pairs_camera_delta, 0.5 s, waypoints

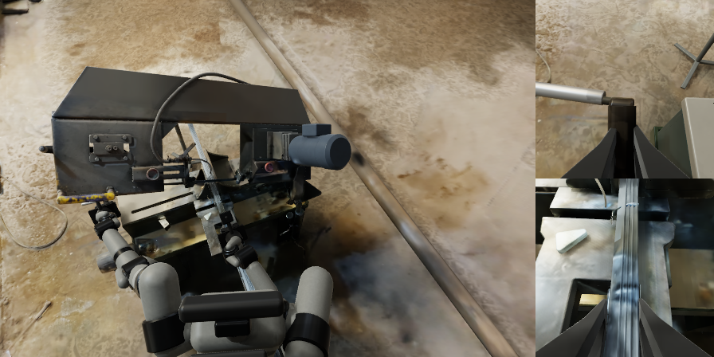R -159 189 1231, -34 -31 89, 91 -34 23, 24. L -673 113 1308, -34 -30 89, 91 -33 23, 13. Camera 1725, 1 -55 -84

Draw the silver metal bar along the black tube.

R: position x=-2 y=+1 z=-4 rotation rx=-0.2 ry=+0.0 rz=+0.4 grip=+20 | L: position x=-2 y=+1 z=+0 rotation rx=+0.6 ry=-0.1 rz=-0.2 grip=-7
